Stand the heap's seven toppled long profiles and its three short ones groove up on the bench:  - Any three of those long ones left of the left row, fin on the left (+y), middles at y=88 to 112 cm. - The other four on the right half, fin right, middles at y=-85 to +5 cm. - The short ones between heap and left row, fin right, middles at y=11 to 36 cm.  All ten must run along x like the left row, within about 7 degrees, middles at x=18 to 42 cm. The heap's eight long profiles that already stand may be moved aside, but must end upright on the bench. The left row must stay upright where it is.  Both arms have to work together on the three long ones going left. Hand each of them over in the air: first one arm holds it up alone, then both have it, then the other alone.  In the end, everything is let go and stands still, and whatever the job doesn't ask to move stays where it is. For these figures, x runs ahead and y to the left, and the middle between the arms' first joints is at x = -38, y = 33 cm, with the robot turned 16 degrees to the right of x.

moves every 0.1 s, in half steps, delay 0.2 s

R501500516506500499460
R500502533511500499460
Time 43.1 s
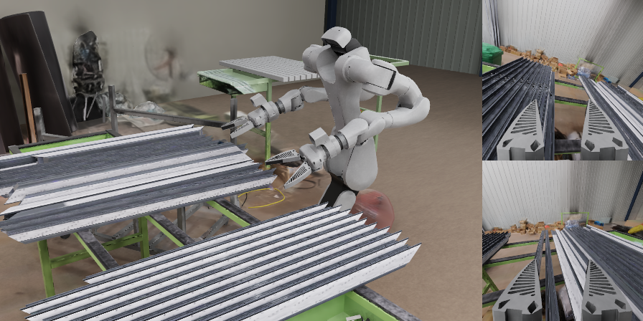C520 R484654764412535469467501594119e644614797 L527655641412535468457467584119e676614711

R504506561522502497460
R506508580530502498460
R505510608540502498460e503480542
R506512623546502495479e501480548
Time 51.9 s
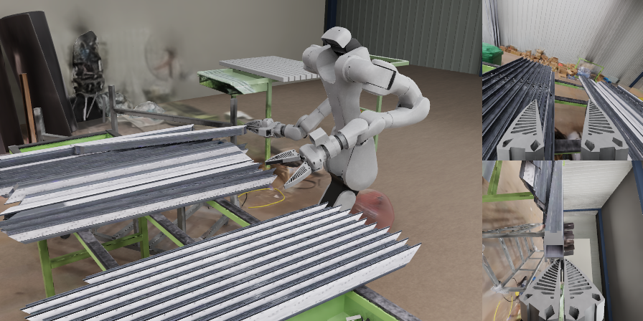C520 R507684893422506563497400506005e632619822 L527655641412535468457467584119e676614711

hold
hold
hold
R499500502500500500524
R499500502500500500524
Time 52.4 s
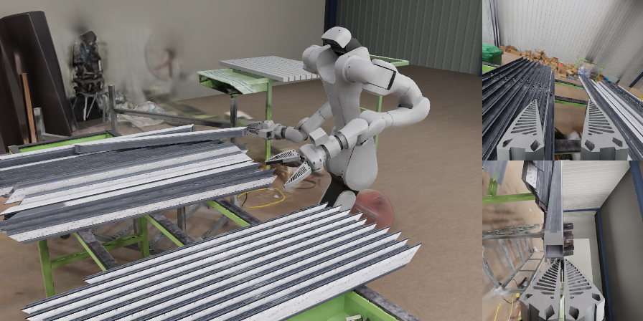C520 R507685893422506563498400506005e632621820 L527655641412535468457467584119e676614711

R499500502500500500519
hold
hold
hold
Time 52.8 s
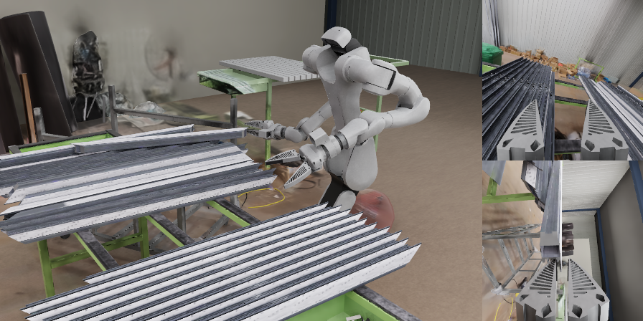C520 R507684893422506563498400506027e632621820 L527655641412535468457467584119e676614711

hold
R516500505
R530500510
R551500516
R563502520e527482475
R543496503495500496540e529478472
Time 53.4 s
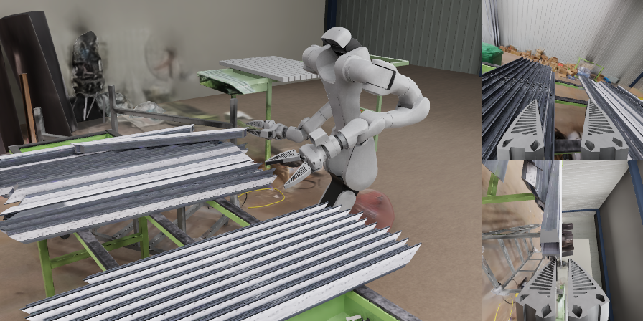C520 R511684894422505562498400506027e634619818 L527655641412535468457467584119e676614711

R517494481491498493540
R495476451485494491540
R490466437479490488539
R477456419471488485529
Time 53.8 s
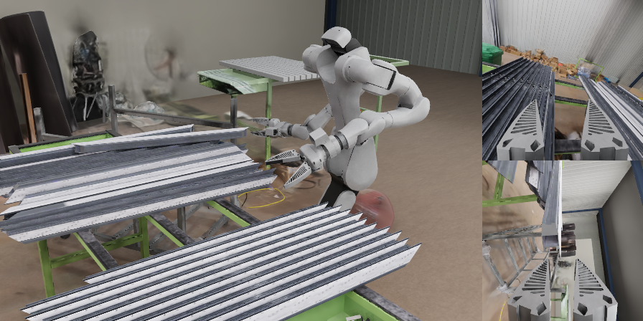C520 R514682890421512560495401513073e639612817 L527655641412535468457467584119e676614711

R467454406465488483513
R448456404462490481500
R436462410460490479500
R420468418459492481500e481510531
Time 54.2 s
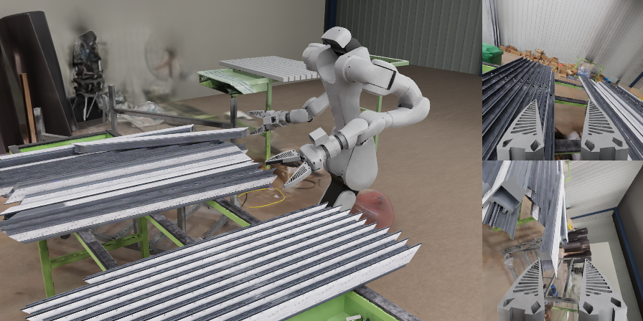C520 R504673871419537546481410538102e643600821 L527655641412535468457467584119e676614711

R410476423459494481500e455556541
R395480434461498485500
R382482440461498488500
R374486448463498489500
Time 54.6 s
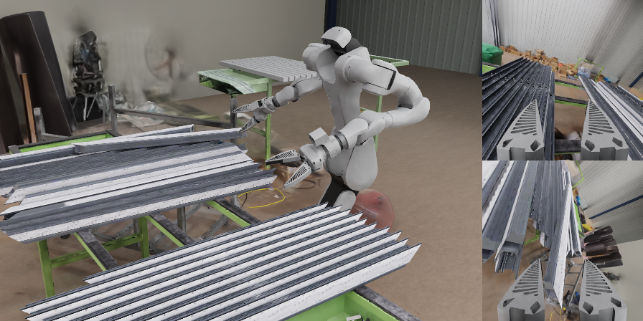C520 R489669860424557532469425558102e633605829 L527655641412535468457467584119e676614711

R369490457463500489500
R364492466465502490500
R364490473468502493500
R363494480469502494500
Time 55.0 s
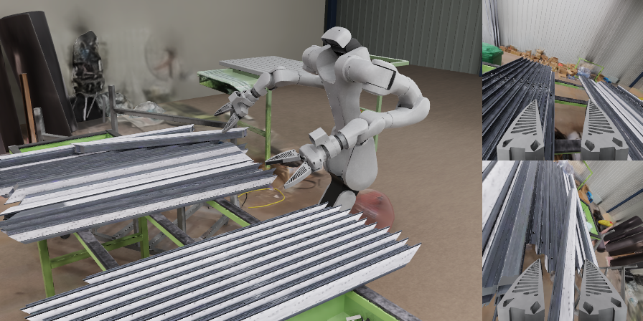C520 R466670852431570516463446575102e604621842 L527655641412535468457467584119e676614711

R364498486469504494500
R367502489469504494500
R368500494469506494500
R367500499471506495500
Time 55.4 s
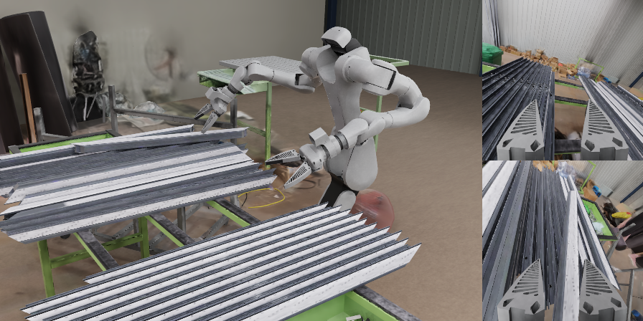C520 R441671849435576502463466586102e573624846 L527655641412535468457467584119e676614711

R365498502471506498500
R378492504477506500500e385454485
R391486510479506501500e398454482
R419482513486504502500
